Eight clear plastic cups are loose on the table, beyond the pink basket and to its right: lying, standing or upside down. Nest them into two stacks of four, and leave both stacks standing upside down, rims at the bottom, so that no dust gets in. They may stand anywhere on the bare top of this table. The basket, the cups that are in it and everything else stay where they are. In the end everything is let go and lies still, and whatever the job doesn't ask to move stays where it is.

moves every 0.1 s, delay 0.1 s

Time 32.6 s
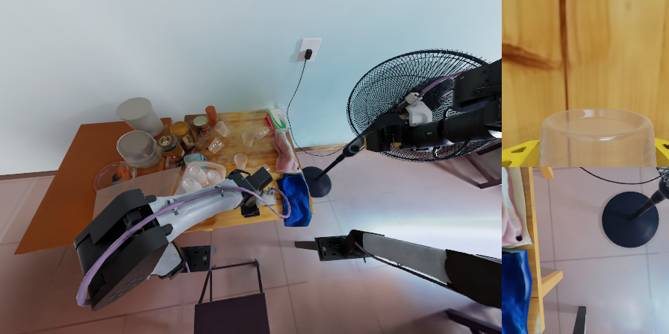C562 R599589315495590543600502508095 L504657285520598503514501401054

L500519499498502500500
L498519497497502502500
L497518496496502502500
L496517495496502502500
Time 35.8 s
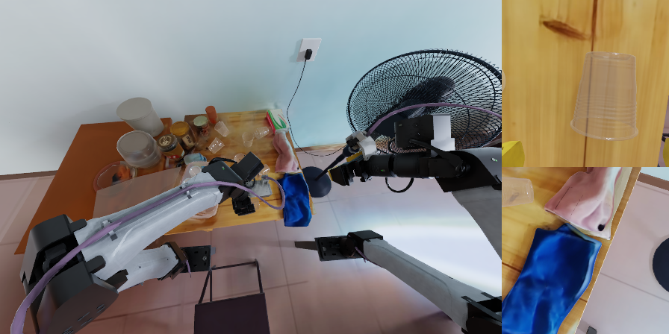C562 R571607304461582542582510556093 L496636287525596508524502403075

R431519488522459517490 L443435497499472493500
R432517488522459518494 L439442498500469493500
R432519487521459519491 L434454499501464493508
R432521486520459519494 L433461499501462493508
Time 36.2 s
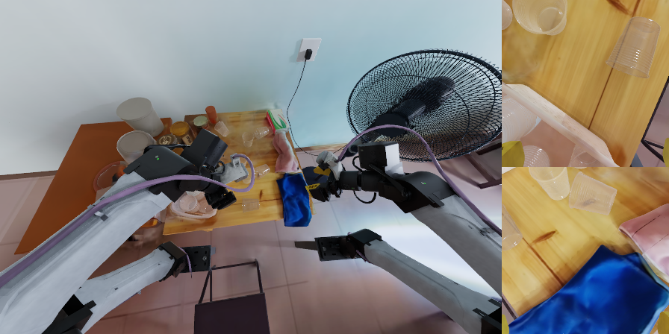C562 R551620298435570530552511585080 L477616290528594520553502415077

R433524483517461518494 L433465500502460493508
R434525481516462518500 L435465502504460493500
R442521483513467517500 L437464503505460494507
R448518485511472515500 L438464503506460494505
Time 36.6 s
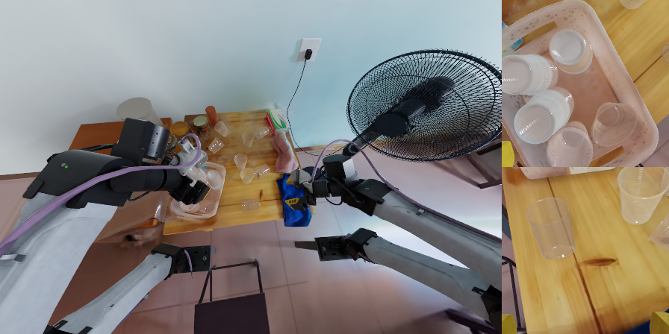C562 R532634290420559507514508599073 L454607292521592534585501447088

R460512491509480512500 L440466505506462495505
R469508495508486510500 L442470505505464496500
R480503499506491507500 L451475504503471497500
R487501500504495505500 L458481504502476498500
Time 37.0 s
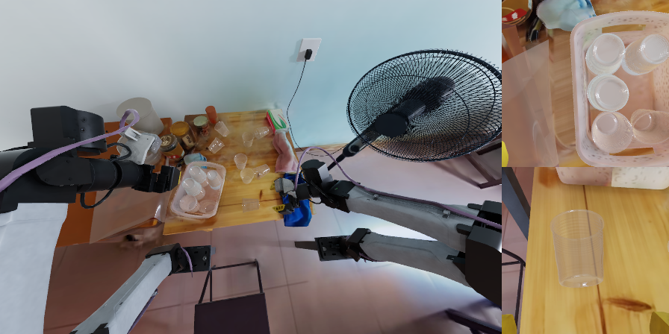C562 R521641287416554494495504600072 L432598294507589545599500486093

R492498499503496504500 L471488502500484499500
R494497498502497504500 L480491500500489500500
R496497497501497503500 L489492499501494501500
R497499496500497502500 L494492498501496501500
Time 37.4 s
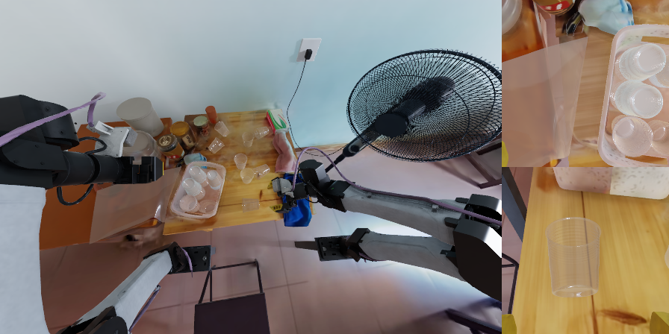C562 R519641288415552494494501600072 L423596295500590544600498503093

R498500495499497502500 L497492498502497501500
R498500495499497502500 L498492499502497501500
R497500495499497502500 L498492499502497501500
R498500495499497501500 L498491499502497502500
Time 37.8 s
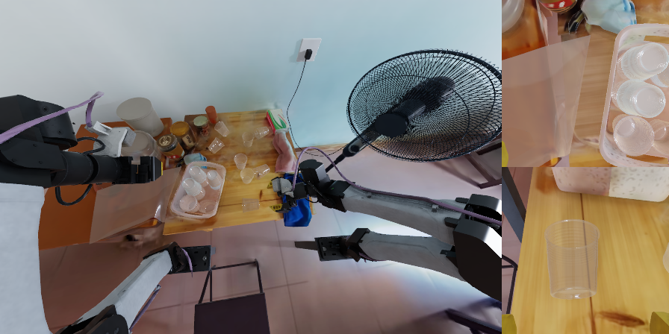C562 R519641288414551494494500600072 L422596295500590544600498504093

R498500495499497501500 L498491499502498502500
R498500495499497501500 L498491499502498502500
R498500495499497501500 L498491500502498501500
R498500495499497501500 L498492500502498501500
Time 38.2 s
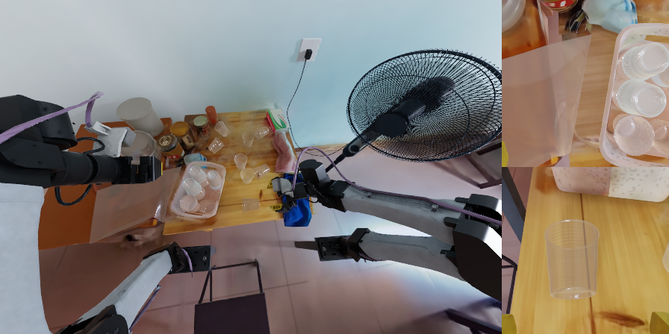C562 R519641288414551494494500600072 L422596295500590544600498504093

R498500495499497501500 L498492500502498501500
R498500496499497501500 L498492499503498501500
R499500497 L498492499503498501500
R499499498 L498492500503498501500
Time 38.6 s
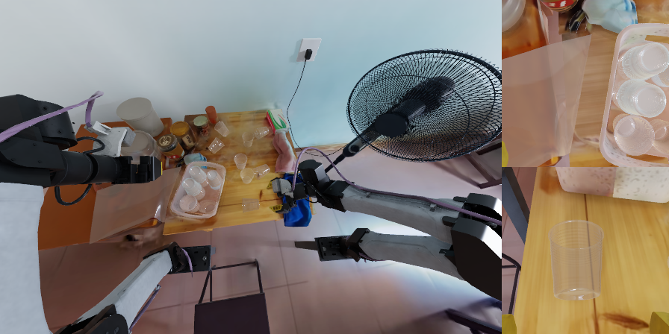C562 R519641288414551493492501600072 L422596295500590544600498504093

R499499499 L499492500503498501500
L499492500503498501500
L499492500502498501500
L499492500503498501500
L499492500503498501500
L499492500503498501500
L499492500502498501500
L499492500503498501500
L499492500503499501500
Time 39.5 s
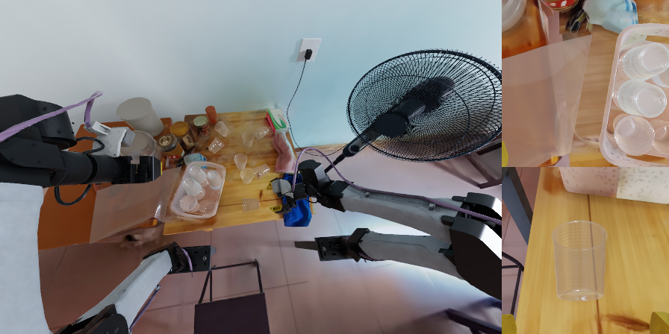C562 R519641287414551492491501600072 L422596295500590544600498505093

L499493499
L499493499
R496504499500501500500 L499493499
R492510498499502499500 L499493499
R481516498500501500500 L499493499
R473521501 L500493500
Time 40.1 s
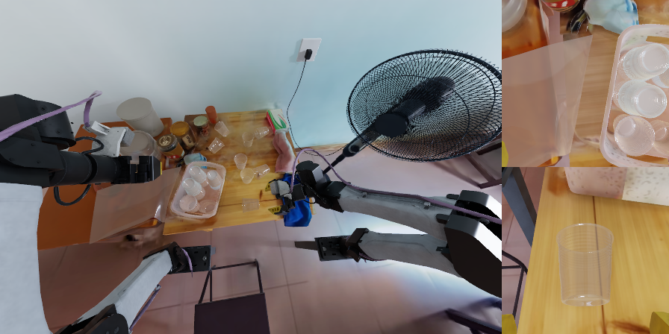C562 R516643285414550489489502599072 L422596295499590544600498505093

R469525505503503501500 L500494500
R467522510504505502500 L500496500
R471516514506506504500 L500498500
R474510516506506505500
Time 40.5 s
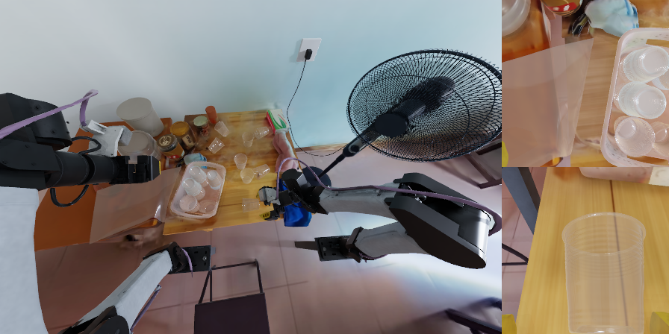C562 R508654282416553485486505599072 L422594295499589545600499505093

R481504515506506505500
R486502513505506504500
R490500511504505503500
R492500510503505502500
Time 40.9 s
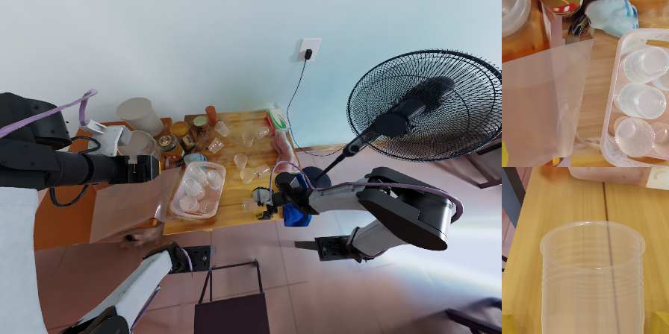C562 R503657283415551488487502599072 L422594295499589546600499505093

R495500510503505501495
R497499509502504501495
R498499508502504501491
R498499508502504500491
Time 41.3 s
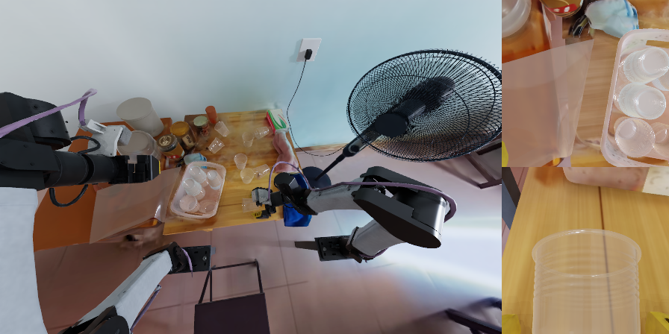C562 R502657284414550489488501599066 L422594295498589546600499505093

R499499507501504500491
R499500507501504500491
R499500507501504500491
R499500507501504500491
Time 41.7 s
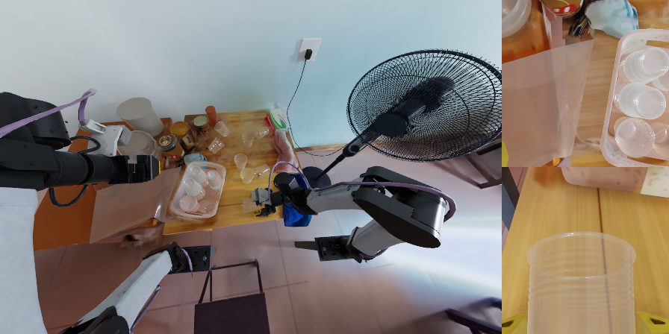C562 R502657284414550489488501599054 L422594295498589546600499505093

R499500506501504500491
R499500507501504500495
R499500507501504500495
R511501505499505495495
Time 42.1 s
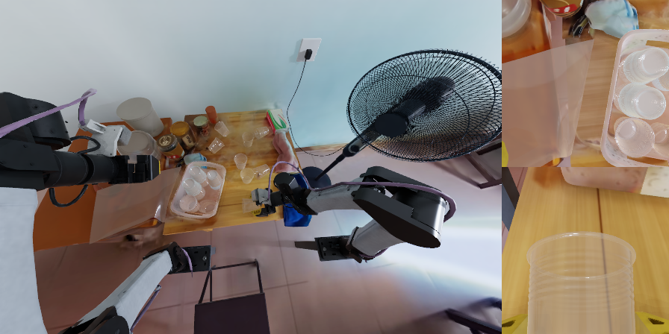C562 R502657284414550489488501599053 L422594295498589546600499506093

R522501503497507490506
R526488504503507483500
R526475504510506479500
R521469505518501471500
